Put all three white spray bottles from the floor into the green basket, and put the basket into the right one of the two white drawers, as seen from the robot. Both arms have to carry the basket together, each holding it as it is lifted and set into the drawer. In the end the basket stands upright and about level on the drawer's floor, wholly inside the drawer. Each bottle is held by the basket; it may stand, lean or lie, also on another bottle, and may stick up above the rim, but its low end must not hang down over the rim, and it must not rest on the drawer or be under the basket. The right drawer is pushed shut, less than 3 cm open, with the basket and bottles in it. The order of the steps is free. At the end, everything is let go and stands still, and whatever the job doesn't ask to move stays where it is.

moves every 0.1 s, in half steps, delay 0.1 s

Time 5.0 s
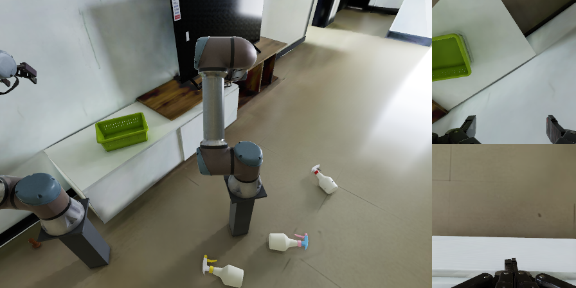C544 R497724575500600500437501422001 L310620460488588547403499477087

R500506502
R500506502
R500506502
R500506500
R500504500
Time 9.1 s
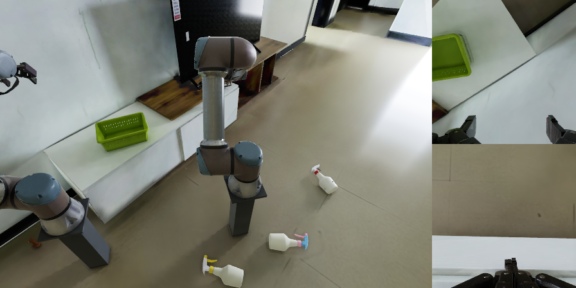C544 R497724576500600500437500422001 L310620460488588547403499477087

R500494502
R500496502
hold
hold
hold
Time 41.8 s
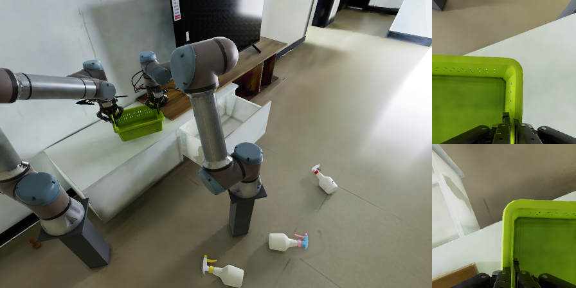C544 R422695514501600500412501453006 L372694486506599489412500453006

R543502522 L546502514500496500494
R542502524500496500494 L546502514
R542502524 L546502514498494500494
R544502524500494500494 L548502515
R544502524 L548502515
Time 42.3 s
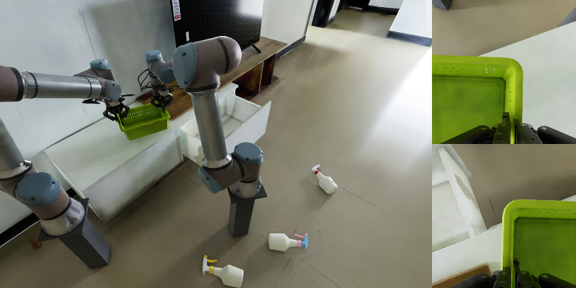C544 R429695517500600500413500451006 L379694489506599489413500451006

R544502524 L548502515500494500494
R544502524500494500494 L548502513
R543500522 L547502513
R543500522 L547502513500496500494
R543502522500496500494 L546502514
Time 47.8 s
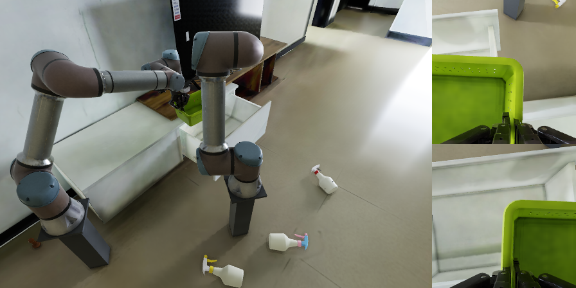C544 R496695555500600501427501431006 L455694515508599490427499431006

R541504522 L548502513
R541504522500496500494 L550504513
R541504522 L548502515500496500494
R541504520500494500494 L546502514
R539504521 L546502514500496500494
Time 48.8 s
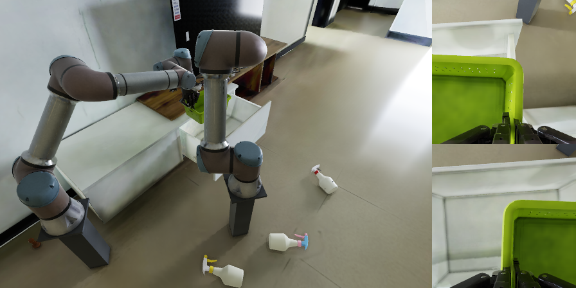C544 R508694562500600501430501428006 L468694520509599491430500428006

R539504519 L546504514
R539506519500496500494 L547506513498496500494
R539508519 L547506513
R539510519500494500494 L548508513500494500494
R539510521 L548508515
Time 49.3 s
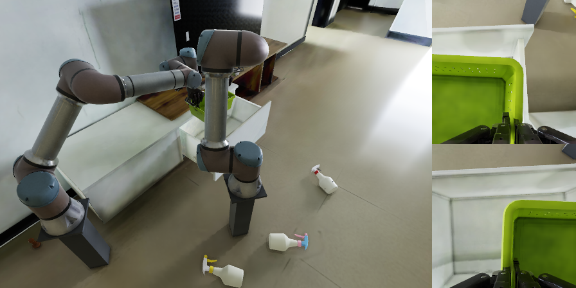C544 R514694565500600501432501427006 L475695522509599491432500427006

R541512522 L548508515
R541512522498496500494 L548508515500496500494
R539512521 L546508514
R537516519498496500494 L544514514500496500494
R535520519 L545518512
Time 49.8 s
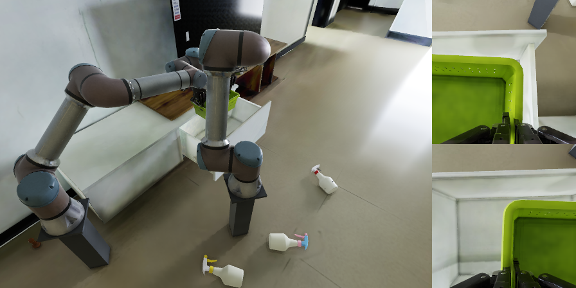C544 R520695568500600501433501426006 L482696525510599491433500425006

R535524519498496500494 L543524512500496502494
R535528519 L543526512
R535530519500496500494 L543528512500496502494
R536530517 L542528514
R534530516500496500494 L539528511498496500494
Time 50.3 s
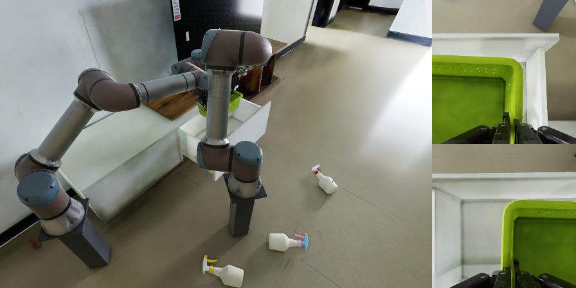C544 R526698571500600501435501424006 L489698527509599492435500424006

R528534513 L535532510
R524538513 L529536509
R521544510498496500494 L527540507500496500494
R519546509 L525544507
R519548509 L523546506
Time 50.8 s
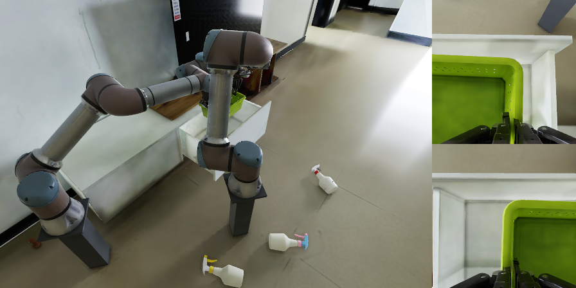C544 R530703573500600501436501423006 L493703529509599491436499423006

R519550508 L523548506
R519548508 L521546506
R515550505 L517546505
R512550502 L514548503
R508552501 L510550502
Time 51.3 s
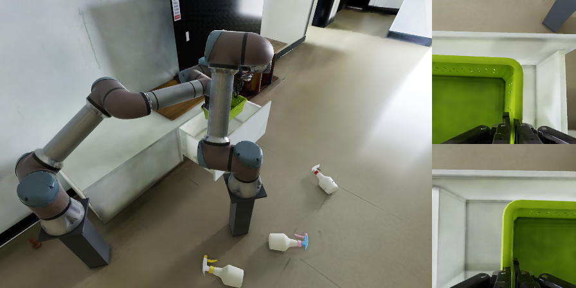C544 R532709575500600501437501423006 L496709530509599492437500422006

R506554501 L508552501
R504556499500498500494 L506552499
R504556499 L504554499
R502554498 L504552499
R502554498 L502552498
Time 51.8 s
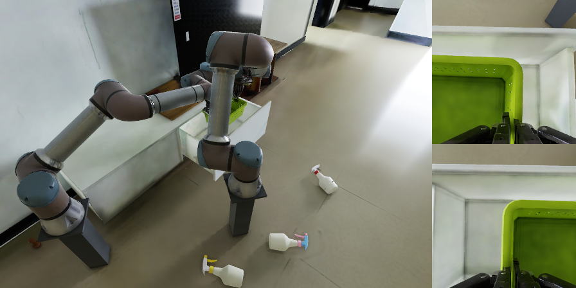C544 R533716575501600501437501422006 L498716530510599492437500422006

R500554498 L502552498
R500556498 L502554498
R501556496 L500554498
R501556496 L500554498
R501556496 L500554498
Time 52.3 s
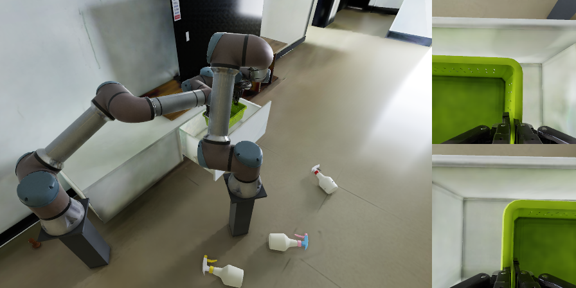C544 R534723576501600502437502422006 L498724530510599492437500422006

R499554496 L500552498
R499556496 L500552498
R499556496 L500554498
R499556496 L500554498
R499556496 L500554498
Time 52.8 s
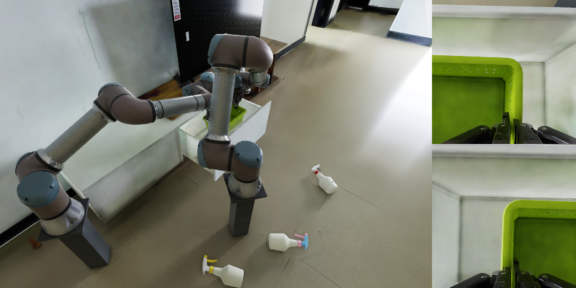C544 R534731576501600502437502422006 L498731530510599492437500422006

R499556496 L500554498
R499558496 L500554498
R499556496 L500552498
R499556496 L498554498
R499556496 L498554498
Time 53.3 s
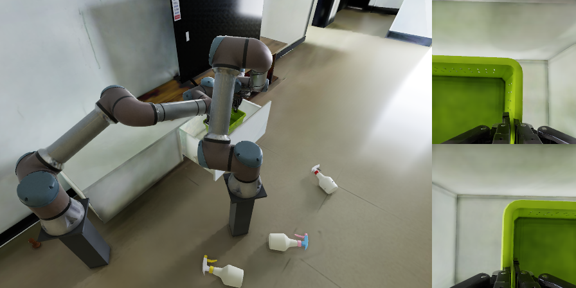C544 R534738576501600502437502422006 L498738530510599492437500422006

R499556496 L498554498
R499556496 L498554498
R499556496 L500554498
R499556496 L500554498
R499554496 L500552498
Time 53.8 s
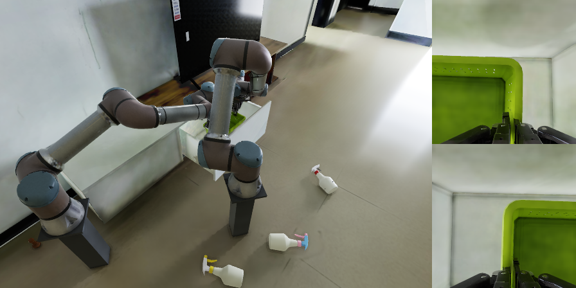C544 R534745576501600502437502422006 L498746530510599492437500422006

R499554496 L500552498
R499554496 L500552498
R499556496 L500552498
R499556496 L500554498
R499556496 L500554498
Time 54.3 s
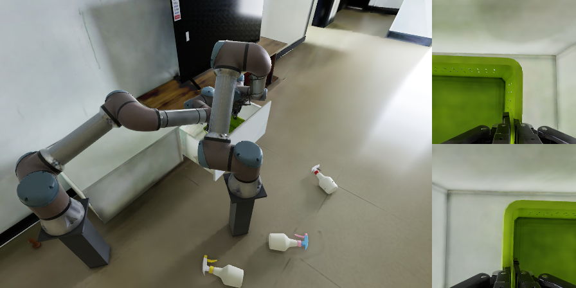C544 R534753576501600501437501422006 L498753530509599492437500422006

R499554496 L500552498
R500550498 L500548498
R500542498 L500540498
R500538498 L500536498
R500536498 L500534498
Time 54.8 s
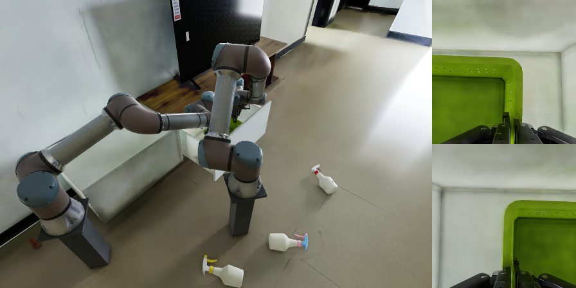C544 R534760575501600501437501422006 L498760530509599492437500422006

R500536498 L500532498
R498534498 L500532498
R498532498 L500530498
R498530498 L500526498
R500528498 L500524498
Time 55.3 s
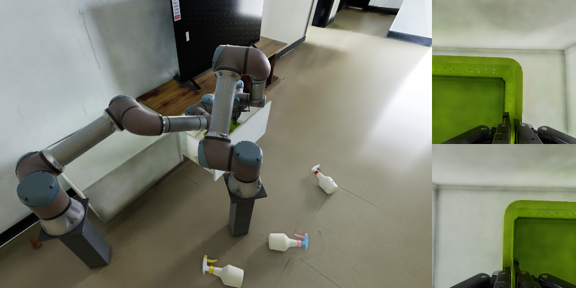C544 R534764575500600501437501422006 L498764530509599492437500422006

R500526498 L500522498
R500524498 L500520498
R500520498 L500520498
R500520498 L500518498
R500518498 L500516498
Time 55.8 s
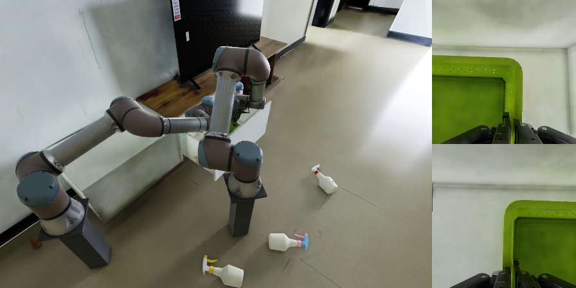C544 R534767575500600501437501422006 L498767530509599492437500422006

R500516498 L500516498
R500516498 L500514498
R500514498 L500514498
R501514496 L500512498
R501514496 L500512498
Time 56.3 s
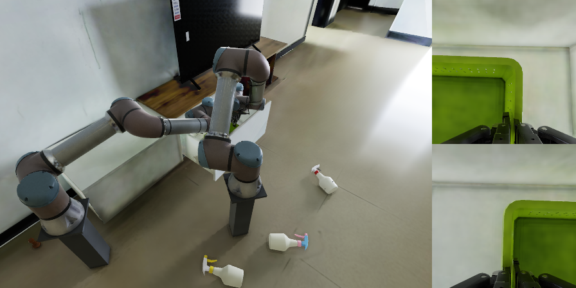C544 R534769575500600501437501422006 L498769530509599492437500422006

R499514496 L500512498
R499514496 L500512498
R501514496 L500512498
R501514496 L500512498
R500514498 L500512498
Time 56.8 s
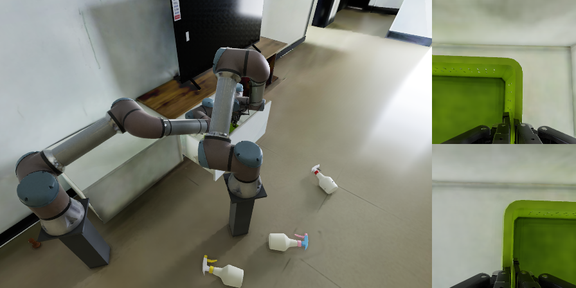C544 R534770575501600501437501422006 L498770530509599492437500422006

R500514498 L500512498
R500514498 L500510498
R500510498 L500508498
R499510496 L500508498
R499508496 L498508498
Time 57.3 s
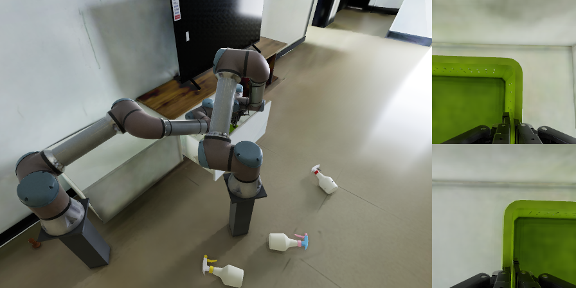C544 R534771576501600501437501422006 L498771530510599492437500422006

R499508496 L498508498
R499506496 L498506498
R499506496 L498506498
R499506496 L498506498
R499506496 L499506496
R499506496 L499506496
R499506496 L499506496
R499506496 L498506498
R499506496 L498506498
R499506496 L498506498
R499506496498500502530 L498506498498498500530
R499506496498500502530 L499506496498498500530
R499506496498500502530 L499506496498498500530
R499508494498500502530 L499506496498498500530
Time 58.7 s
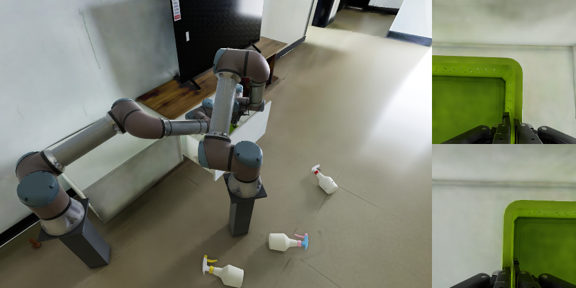C544 R534771576500600501437501422006 L498771530510599492437500422006

R501506496498500500522 L499506496500500502522
R503506496498500500509 L498506498500500502508
R500504498 L496506497
R502504498 L496506497
L499506496
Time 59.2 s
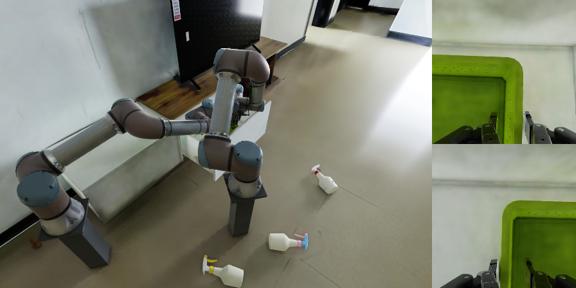C544 R533772575500600500437500422036 L498771530510599492437500422036

L499506496
L501506496
L501506496
L501504496
R500490500 L498492498
R500476500 L496480497
R500464500 L496468499
R500452502 L496458499
R500448500 L496452501
R500450500 L494454501
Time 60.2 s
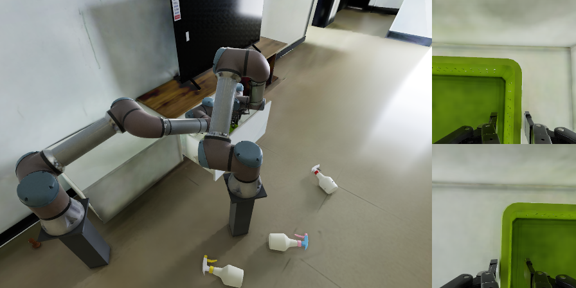C544 R534769575500600500437500422036 L498768530509599492437500422036

R500460500 L494464501
R500472502 L496476499
R500482502 L496486499
R498488502 L498492500
R498492502 L498496498
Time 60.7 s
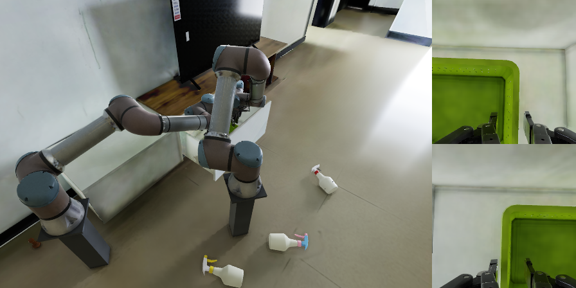C544 R534764575500600500437500422036 L497764531509599492437500422036

R498494502
R498494502
R500494502
R500496500
R498496500
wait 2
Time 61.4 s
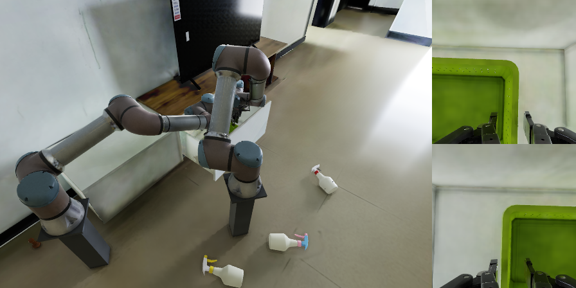C544 R534763575500600500437500422036 L497763531509599492437499422036

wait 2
L498494500
L495474495500498500500
L486446487500496500500
L476412477500494500500
L462378463500490500500
L445348447500488500500
L425324430500486500500
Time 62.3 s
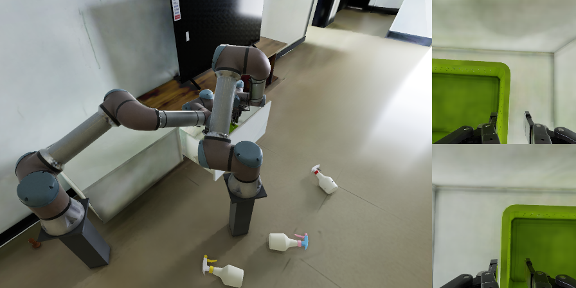C544 R534763575500600500437500422036 L494754528509599492439499421036

L404308411500484500500
L383302393500484500500
L362304377500482500500
L388352400500486498500
L376362390502486498500
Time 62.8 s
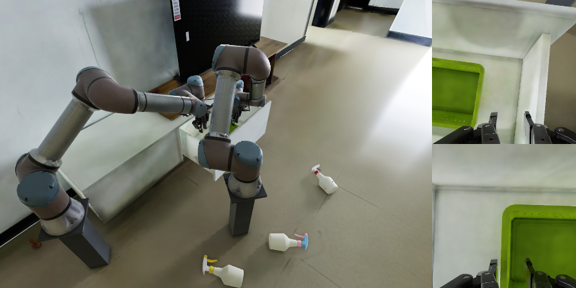C544 R534763575500600500437500422036 L482728516510599492445499417036

L363374382502486500500
L343378366502484500500
L329386355500484500500
L328404353500484500500
L334424360500486500500
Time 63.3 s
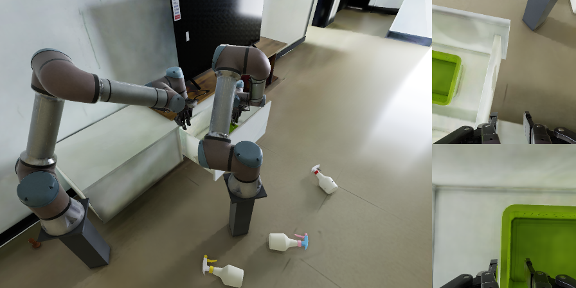C544 R534763575500600500437500422036 L461707498510599493452499413036

L352444374500488500500
L377462396500490500500
L408476422500492500500
L440486450
L467494472
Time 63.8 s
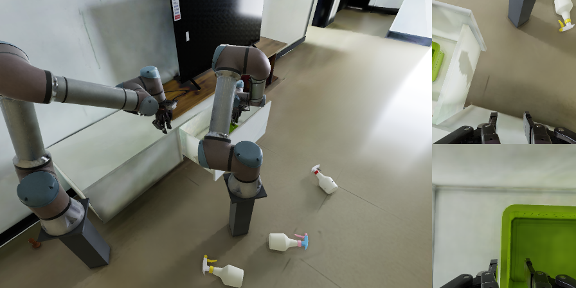C544 R534763575500600500437500422036 L437697478511599494458499409036

L484496487
L493498495
hold
hold
hold
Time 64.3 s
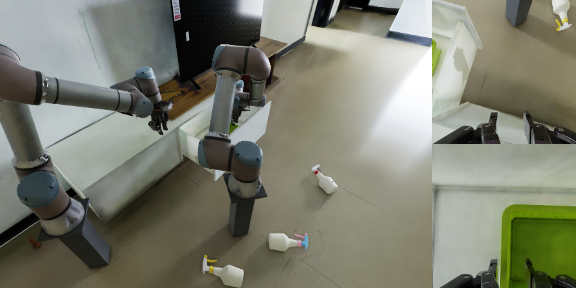C544 R534763575500600500437500422036 L434696476511599494459499409036

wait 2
R521480510
R574426528500502500500
R646350545500504500500
R636358543
R686298540500506500500
R644340524
R679296512500506498500
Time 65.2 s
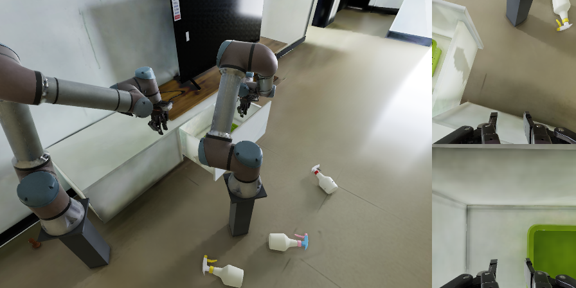C544 R551746580500600500436500423036 L434696476511599494459499409036

R635342504
R650320493
R629342485500504500500
R596380485
R563420489
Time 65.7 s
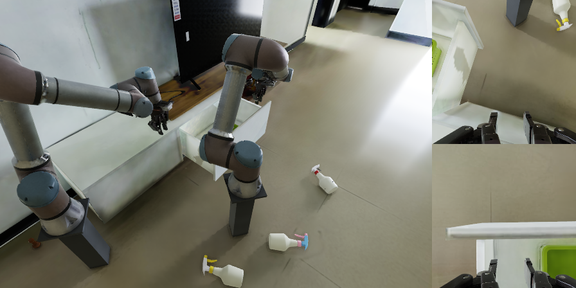C544 R573720581500600500434500425036 L434696476511599494459499409036

R536454494
R517476497
R508488499
R504492499
R502496500
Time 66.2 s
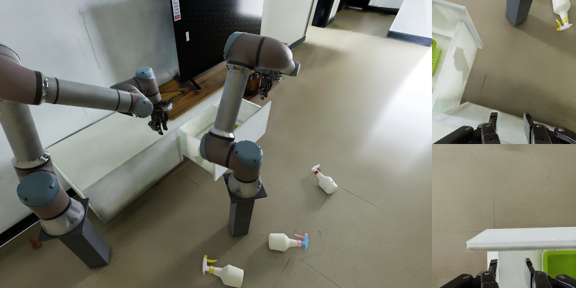C544 R579713580500600499434500425036 L434696476511599494459499409036

R502496500
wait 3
R523512498
R583552491500506500500
R670612470500512500500
R766686435500518500500
R735666437500516500500
R678628447500512500500
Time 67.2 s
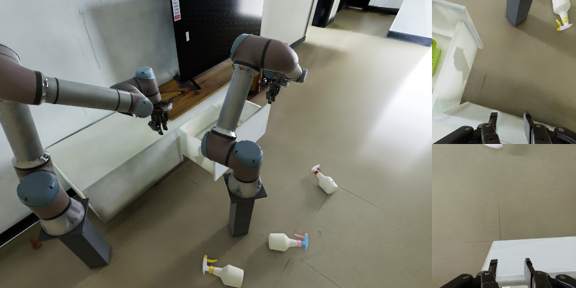C544 R596723577500600500431500428036 L434696476511599494459499409036

R720664406500516500500
R669628423500514500500
R743696359500520500500
R692658380500516500500
R643624404500512500500
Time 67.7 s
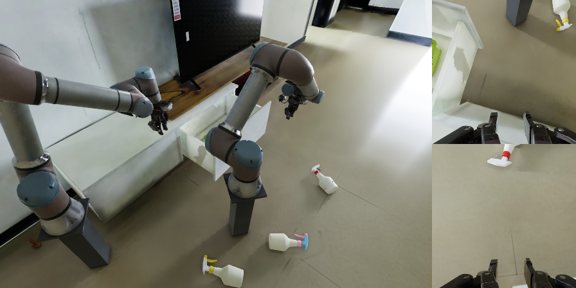C544 R624743567500600500426500433036 L434696476511599494459499409036

R684670346500516500500
R641634375500514500500
R689694301500520500500
R645656337500516500500
R604620373500512500500
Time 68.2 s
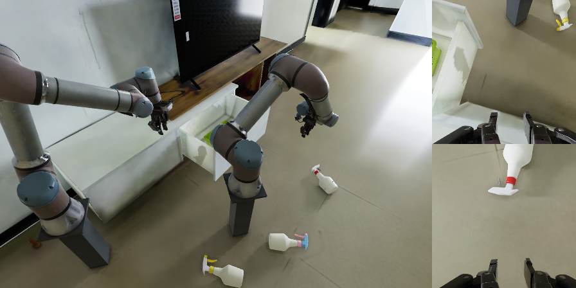C544 R651766547500600500420501439036 L434696476511599494459499409036

R617650328500514500500
R622676288500518500500
R601652315500514500500
R590652307500516500500
R563622345500512502500
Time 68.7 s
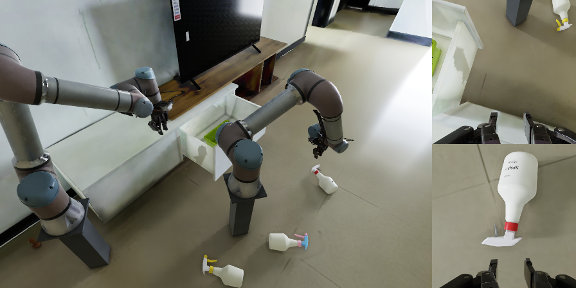C544 R673791518501600500415501447036 L434696476511599494459499409036

R540586389500508502500
R523556429
R509532461
R504518480
R499512492
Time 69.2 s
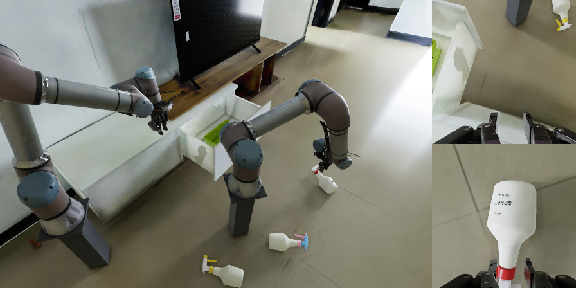C544 R679803502500600500413500450036 L434696476511599494459499409036

R497508495
R496508497
R496506497
R496506499
R496506499
R496506499
R496506499
R496506499
R496506499
R496504499
hold
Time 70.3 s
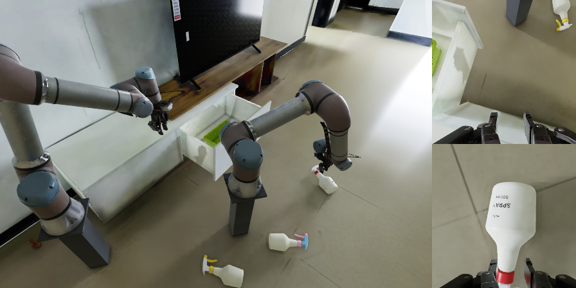C544 R679804501500600500413500451036 L434696476511599494459499409036

hold
hold
hold
R502512500500506500524
R504522499500510500524
R506532499500514500524
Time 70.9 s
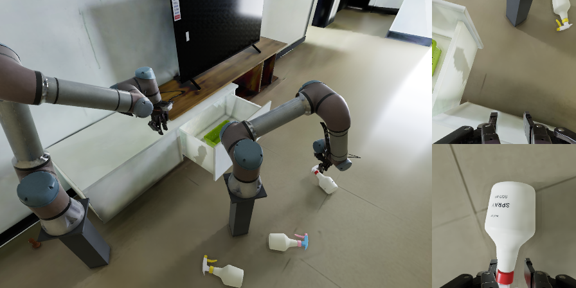C544 R679804501500600500413500451036 L434696476511599494459499409036

R506534499500514498524
R506534499500512498514
R506534499500510498500
R504532499500508500500
R504530499500506500500
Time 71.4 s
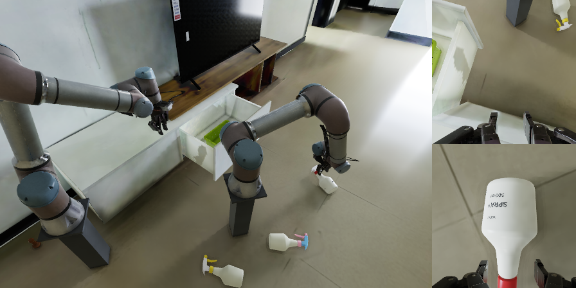C544 R679809501500600500410500456060 L434696476511599494459499409036

R504526499
R504524499
R504520499500504500500
R504518499
R504516499
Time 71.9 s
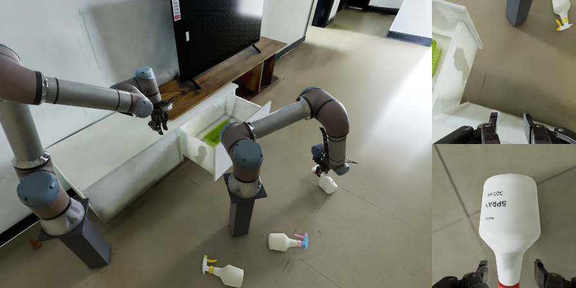C544 R680813501500600500409500459060 L434696476511599494459499409036

R504514501
R502514500
R502512500
R502512500
R502510500
